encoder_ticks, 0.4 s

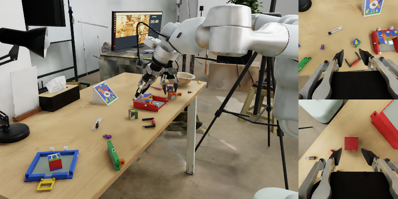R joints 39 69 -107 45 43 33 -74, 597 -203 30, -18 18 -97, 72 69 0, 63. L joints -41 -37 75 -104 -143 31 -56, 590 199 142, 52 -6 -85, -4 -100 4, 46. Camera 121 1120 484, 40 -86 -33, -91 -42 0
2495,2835,834,2564,2542,2421,1205,63,1576,1631,2897,870,420,2399,1412,46

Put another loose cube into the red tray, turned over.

2490,2836,833,2566,2541,2420,1208,27,1576,1631,2897,870,420,2399,1412,47
